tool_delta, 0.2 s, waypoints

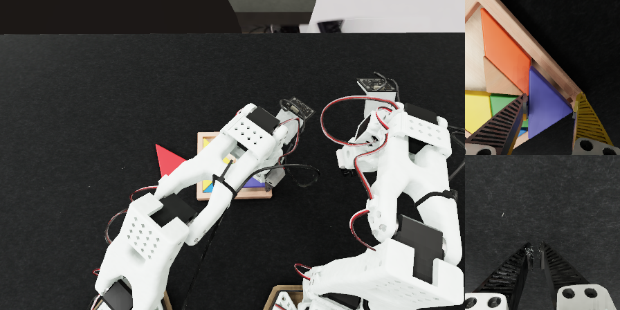R 203 399 164, 1 100 5, 100 -1 5, 0. L 50 423 159, 0 100 2, 74 1 -67, 32. Camera 455, 2 90 43, 100 -2 0

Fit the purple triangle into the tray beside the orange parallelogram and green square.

R500500500 L498500505500500501487
